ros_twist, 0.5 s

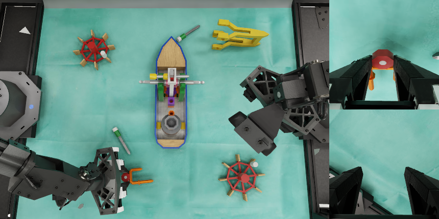R -29 -219 167, 1 -2 -100, 71 70 -1, 46. L -199 117 35, -4 -25 -97, 99 14 -7, 23. Camera -133 2 687, 19 1 -98, 1 -100 -1

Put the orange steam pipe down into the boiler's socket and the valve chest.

right_twist: {linear: {x: 0.000, y: 0.000, z: 0.000}, angular: {x: 0.00, y: 0.00, z: 0.00}}
right_gripper: {position: 0.046}
left_twist: {linear: {x: 0.001, y: 0.000, z: -0.001}, angular: {x: 0.00, y: 0.00, z: 0.00}}
left_gripper: {position: 0.010}
